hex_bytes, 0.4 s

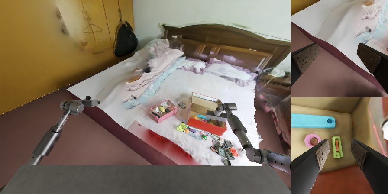R 671 822 548, 38 90 21, 86 -26 -45, 42. L -440 611 583, 0 69 72, 100 -2 1, 78. Base. Camera 918, 0 68 73, 100 -1 0

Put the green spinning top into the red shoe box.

6BF88E3BB8EE76E8AF33C800800800800800800000800800800
